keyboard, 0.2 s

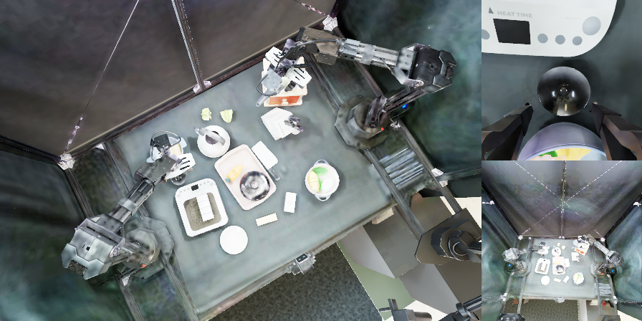R 133 917 437, -15 98 -12, 74 3 -67, 45. L -232 1091 166, -9 100 4, -91 -6 -41, 60. Camera 1127, 0 98 19, 100 0 0

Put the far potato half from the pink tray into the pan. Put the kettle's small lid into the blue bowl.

R> d6 w14 k1 e3 x45 L> d2 f4 s4
